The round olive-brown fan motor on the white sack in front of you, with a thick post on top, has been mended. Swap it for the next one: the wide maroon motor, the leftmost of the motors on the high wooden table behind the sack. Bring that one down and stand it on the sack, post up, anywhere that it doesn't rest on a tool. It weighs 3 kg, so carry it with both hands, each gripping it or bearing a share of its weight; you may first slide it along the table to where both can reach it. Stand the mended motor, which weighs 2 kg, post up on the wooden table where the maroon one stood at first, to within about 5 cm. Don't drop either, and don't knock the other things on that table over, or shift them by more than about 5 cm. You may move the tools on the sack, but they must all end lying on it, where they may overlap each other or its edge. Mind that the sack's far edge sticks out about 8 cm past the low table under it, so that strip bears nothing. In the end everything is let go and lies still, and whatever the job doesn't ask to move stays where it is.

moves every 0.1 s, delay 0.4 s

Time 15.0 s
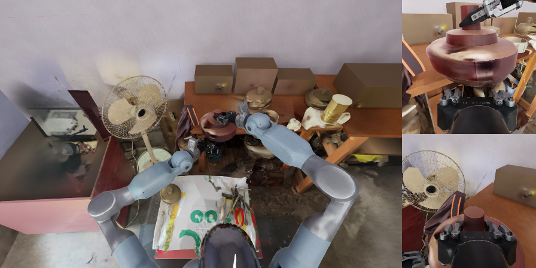C548 R519679446445545570579501561045e610637318 L515711428550540577584499446044e404688319

R481488475503497502490 L490477487505499497500e487494484
R482491476503498502490 L489481488505498497500
R483494477502498502490 L490484489506498497500
R483501477502497502490 L491490488505498497500
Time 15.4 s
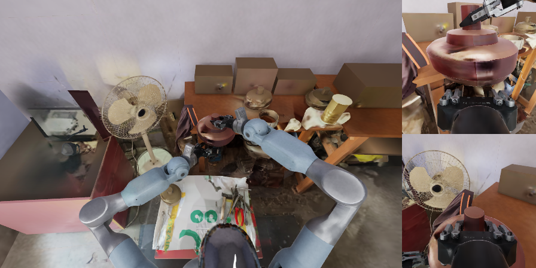C548 R515680438445545570579502561045e612636315 L512712420550540577584499446044e399688313

R483506477502497502490 L491495489505498498500
R484510480502498502490 L492499491505498497500
R486513482502498502490 L494502493505498497500
R487516485502497502490 L496505496505499498500
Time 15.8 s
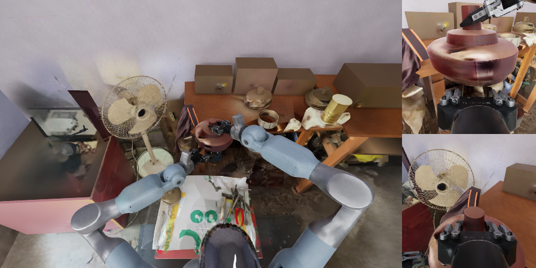C548 R512683431444545570579502562045e614635312 L508715412549540577584499447044e394689307

R489518487502497502490 L498507498505499498500
R490519489502498502490 L498507500504498497500
R489519489501498502490 L498507501504498498500
R489519490501497501490 L499507501505499498500e499517497
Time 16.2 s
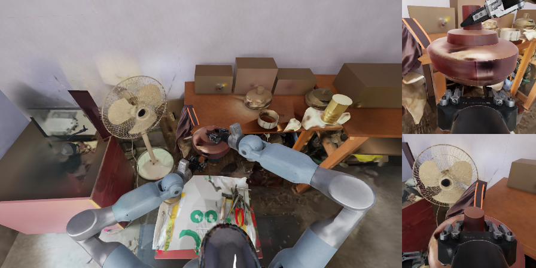C548 R509692425444544570578501562045e616637312 L506724406549539578585499447044e391693303

R489518490502497502490 L499506502505499497500e499519496
R489518489502498502490 L499506502504498497500
R489518490502498502490 L499505502505498497500
R489519490502497502490e504514509 L499506502505498498500
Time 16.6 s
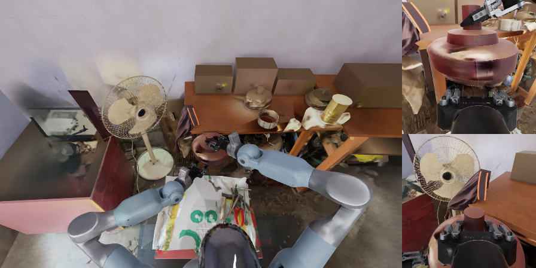C548 R509703422443544569578501563045e616640315 L505735404548539578585500448044e390697301

R489521489501497502490e504515510 L500507501504499498500
R489520489501498502490 L501506502505499497500
R489518490502498502490 L500504504506499497500e501517496
R488519489502497502490 L499506504505499498500e501518496
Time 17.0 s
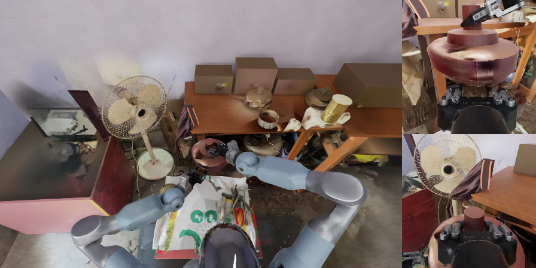C548 R507714420443544569577501563045e616643318 L504747401547540579586499449044e390703300

R487521488502497501490 L500507503504498497500
R487519489502497501490 L500505504505498497500
R488520489501497502490 L501505505505499498500
R488522488501497502490e499516511 L501506504504499498500
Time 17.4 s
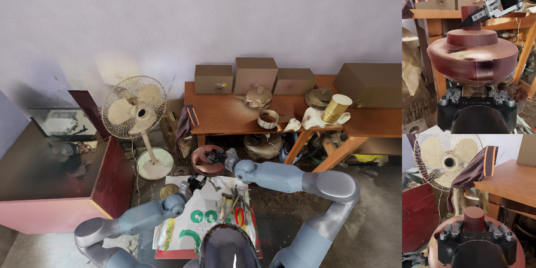C548 R507726417443544569577502563045e616648322 L504758398547540579586500449044e390709299

R488522488501497502490e499517512 L501506504505499497500
R487521488501497502490 L501505505505499497500e503517497
R487520489502497501490 L502505506505499497500e504518497
R487521488502497501490 L502505507505498497500
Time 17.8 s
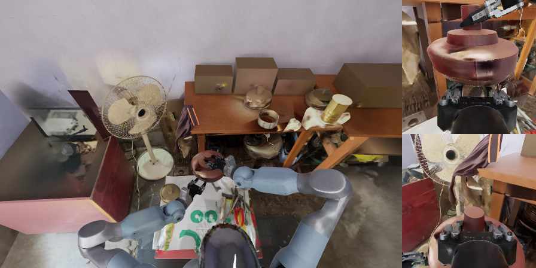C548 R506737415442544569577501564045e615653327 L503769396546540579586499450044e391714297

R487521489501497502490 L501504507505498497500
R487522488501497502490 L502505507505499498500
R486523488501497502490 L502506507505499498500
R486523489501497502490e496521511 L502505508505499497500
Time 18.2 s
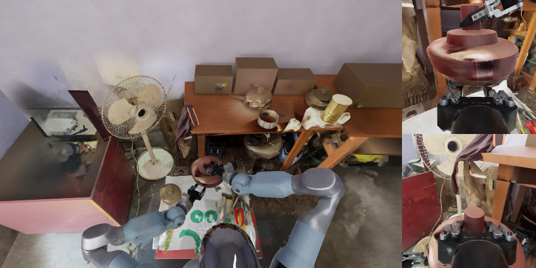C548 R505749412442544569577501564045e613659332 L502781394546540579587499450044e392719296

R485522489501496502490e496522511 L502505508505499497500e506517496
R486523489501497502490 L502505509506499497500e506519496
R486523490501497502490 L502505511506498496500
R485525490501497502490 L502507511505499497500
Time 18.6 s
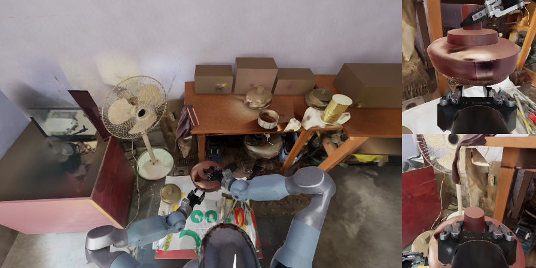C548 R504760410442543569577501564045e610665336 L501792391545541580587499451044e393725296

R485527489501496502490 L503509510505499497500
R485528488501496502490e494529509 L503511510505499497500
R485528488501497502490e496531507 L503511511505499497500e510520496
R485528489500497502490 L502510512505499497500e510521494
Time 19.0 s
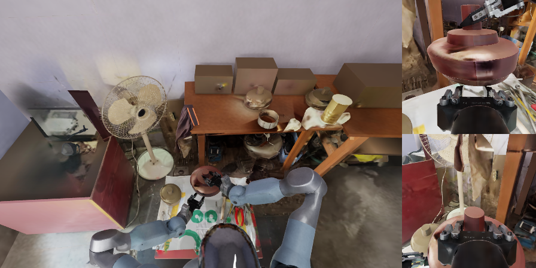C548 R503772409442543569576501565045e607674340 L500804390544540580588500452044e396731294

R484527491500497502490 L501509514506498496500
R483522492501497503490 L500505516506498496500
R484519491501497503490e498528502 L501502516505498497500
R485515491501496502490e502526499 L503498515505498497500
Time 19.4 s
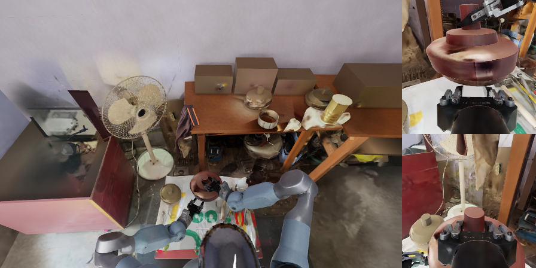C548 R502787406441544568576501565045e604685343 L499819387545541580587500451044e399737293

R487506492501497502490 L505488516505499497500
R487503492501497502490 L505485516506499497500
R487502493501497502490 L504485517506499496500e505507499
R487504492500497502490 L504487516505499496500
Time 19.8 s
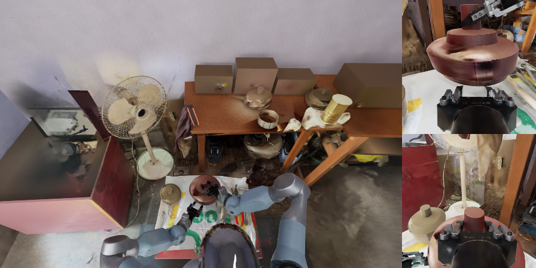C548 R500797405441544568575500566045e602694345 L497829387543540581588500453044e402743292

R487502492501497503490e500511499 L504485517505498497500
R487500493501497503490e501510499 L504482518505498497500
R487499494501497503490 L504481518505498496500
R487498494501497502490 L505481518506499496500
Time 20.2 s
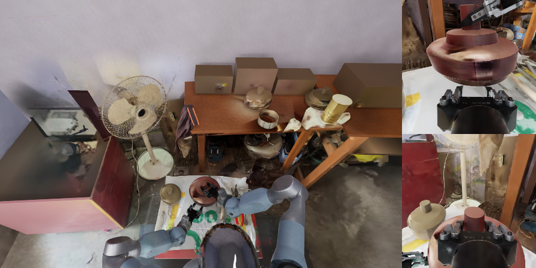C548 R500801405441544567575500566045e602698345 L497833386544540580588500452044e404745291

R487499493501497502490 L505481518506499496500
R487498493501497502490 L505481518505499497500
R488496493501497502490 L505479517505499497500
R488494493501497502490 L506477517505499496500
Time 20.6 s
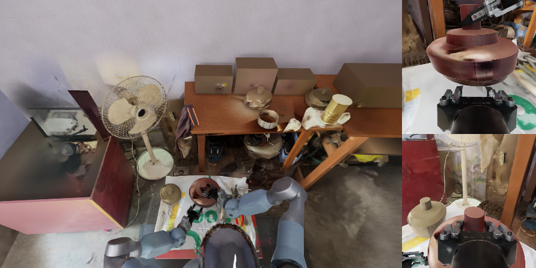C548 R500804405440544567575500566045e601701345 L497836386543540581588500453044e405747291

R488494493501497502490 L506476517505499496500
R488494493500497502490 L506476517505498496500
R488494493500497502490 L506476517505498497500
R488494493501497502490 L506476517505499497500
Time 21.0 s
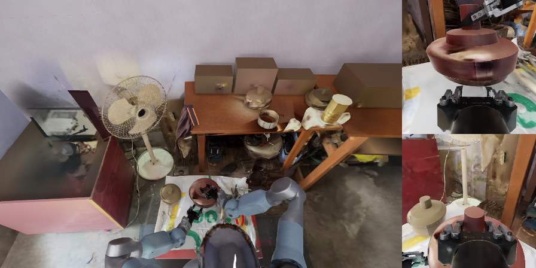C548 R499805405440544567575500566045e601702345 L497837386544540581588500452044e405747291

R488493493501497502490 L506476518505499497500
R488493493501497502490 L506476518505499496500
R488497493501497503490 L506480518505499496500
R488501493501497503490 L506484518505499497500
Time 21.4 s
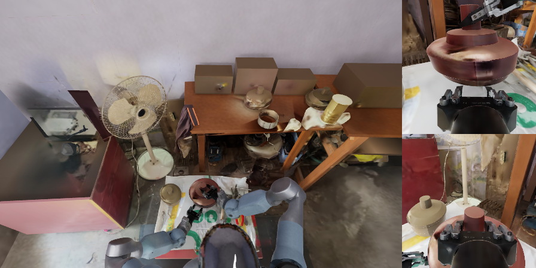C548 R499805405440544567575500566045e601702345 L497837386543540581588500453044e406748291

R488504493501497502490 L506486517505499497500
R488504493500497502490 L506487517505499496500
R488504492500497502490 L506487517505499496500
R488505492501497502490 L506487516505499497500
R489506494501497502490 L504486515505498497500
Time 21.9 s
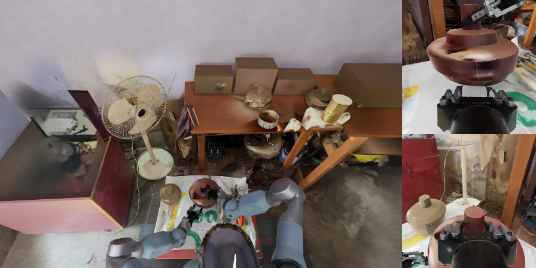C548 R499807405440543567575500566045e600704345 L497839386543540581588501453044e407749291

R492507495501497502490 L505484514505499496500
R496508497500498502490 L506484512505499496500
R498510497 L504484511505499497500
R496508495500498501514 L502486509505498497500
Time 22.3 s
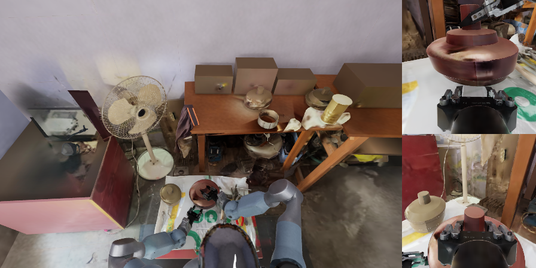C548 R499811405440543567575501567045e599707345 L496843386543540581588501453044e408750291

R496507494500497501508 L500489506504499497500e501506491
R497507491500498500506 L498493498503499497500e499506487
R501506492 L495497492503499497500
R501505491 L493497486503499498500
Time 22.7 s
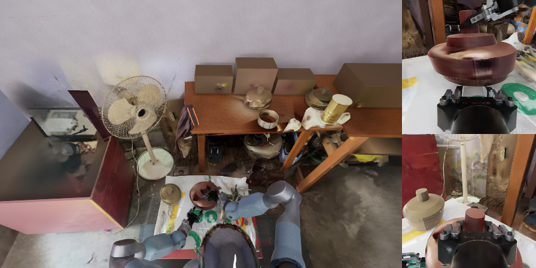C548 R500814406439542567574501567045e599710344 L496844385543539581588501453044e409752290

R501505491 L490499483
R503505493499500499520 L489499478
R503505495499500499520 L488499474e487498476
R504495494500500499523 L482496477e483494474
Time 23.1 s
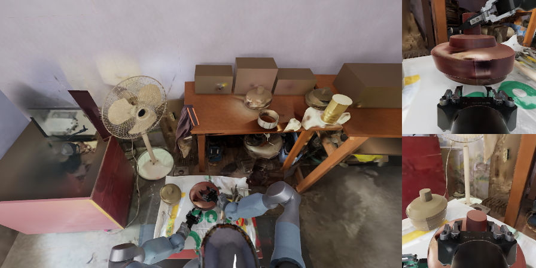C548 R498814404437541566573502568052e598711344 L494845381544535583588500453044e408753285

R506485493500500499513 L475490486
R505476492500500499523 L470483494
R504473491500500499518 L470482493
R501476491499500499513 L474485493e483484481
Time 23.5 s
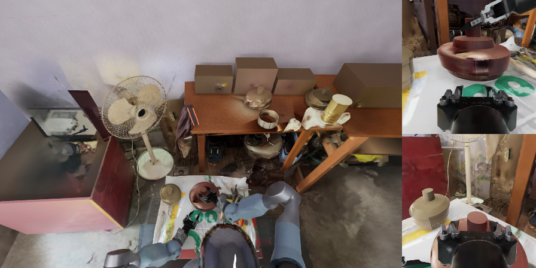C548 R498813402437541566573502568072e599709344 L489844372544534583588500453044e403750279

R489484490500499500509e505494499 L474486495e485486480
R476488490500498500506e495502502 L472488495
R469491488500497500500 L468488497
R466496490501497501500 L469491499500501500500
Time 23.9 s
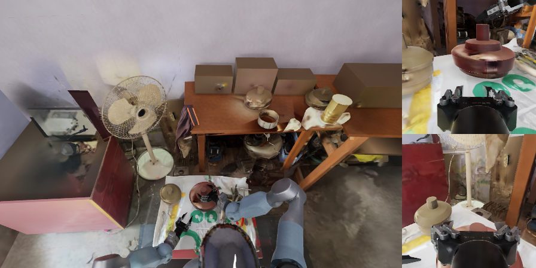C548 R498802400437541566573502569094e601703344 L476838369544534583589500454044e395744273

R466501492 L470493501501502499500e492490485
R467505493501498500500 L467494503502502499500e494493484
R478505495 L474497502
R480508497501498500500 L475500503501501500504
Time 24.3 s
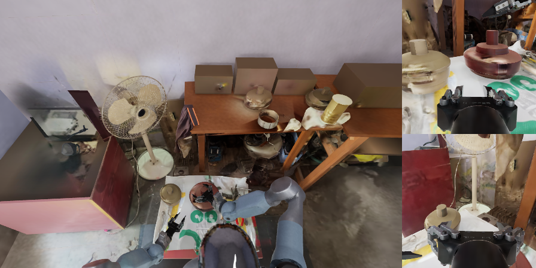C548 R486797397434539564570502571100e598702346 L465834367545534583588499453044e390738267

R474510497 L474499505502503499500
R466511494501498500500 L464501508503502500500
R478509497 L473501507e502505490
R483514500 L474502509501501500500e504508489
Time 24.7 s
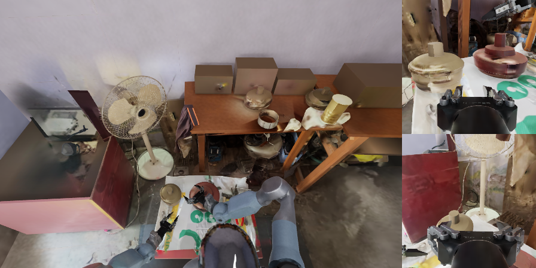C548 R474797395432537563568502573100e589706348 L455831368548531582586498450045e388735263

R481517501 L473502510501502499500
R477517498 L468501513
R488512500 L479501510
R493511501 L487500510e505510495
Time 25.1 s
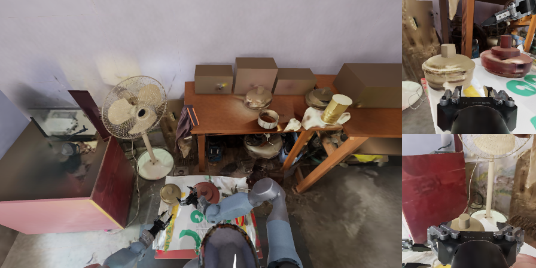C548 R463799394430536562567502574100e580710349 L445832370552529581584499447047e388735262

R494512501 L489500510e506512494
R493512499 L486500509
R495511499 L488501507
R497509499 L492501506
